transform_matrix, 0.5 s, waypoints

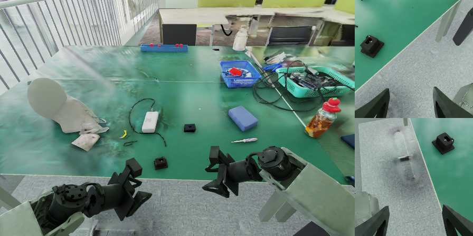R 461 -38 115, 21 72 -66, 96 -28 0, 62. L 419 161 124, 49 -59 -64, -77 -64 0, 51. Base. Camera 155 61 624, 77 0 -64, -1 -100 0
right matrix: 0.188 0.960 0.210 0.461 0.637 -0.282 0.718 -0.038 0.748 -0.001 -0.664 0.115; gripper: 0.062
left matrix: 0.411 -0.767 0.492 0.419 -0.493 -0.641 -0.588 0.161 0.767 -0.001 -0.642 0.124; gripper: 0.051
base: 0.000 0.000 0.000

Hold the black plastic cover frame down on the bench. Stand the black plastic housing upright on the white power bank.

right matrix: 0.188 0.960 0.209 0.461 0.637 -0.281 0.718 -0.038 0.748 -0.002 -0.664 0.114; gripper: 0.063
left matrix: 0.412 -0.767 0.492 0.418 -0.494 -0.641 -0.587 0.161 0.766 -0.001 -0.643 0.124
base: 0.021 0.013 0.000
